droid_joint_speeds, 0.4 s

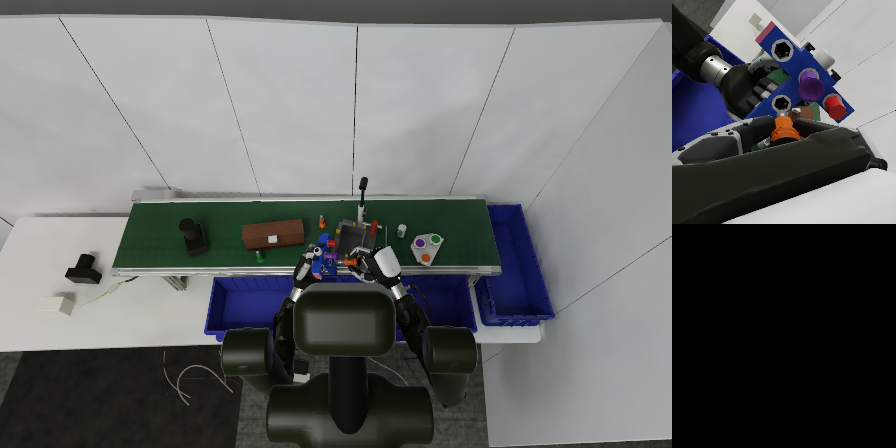R joints 9 -13 23 -32 -41 -2 1, 303 -13 248, 23 91 -34, 74 7 67, 15, tips -4 128 169, -7 163 174, -15 118 112, -34 121 109, -54 124 107. L joints 6 -4 -1 9 -57 9 -45, 330 104 246, -4 -25 97, 97 -23 -2, 22, tips 5 130 167, 8 173 170, 20 125 109, 38 127 108, 58 129 106. Camera -161 9 1270, 51 2 -86, -1 -100 -2

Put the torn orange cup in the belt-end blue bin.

[0.22, -0.24, -0.14, 0.04, -0.07, -0.05, -0.08, 1.00, 0.000, 0.000, 0.000, 0.000, 0.000, 0.000, 0.000, 0.000, 0.000, 0.000, 0.000, 0.000, 0.000, 0.000, 0.000, 0.00, 0.00, 0.00, 0.00, 0.00, 0.00, 0.00, 1.00, 0.000, 0.000, 0.000, 0.000, 0.000, 0.000, 0.000, 0.000, 0.000, 0.000, 0.000, 0.000, 0.000, 0.000, 0.000]
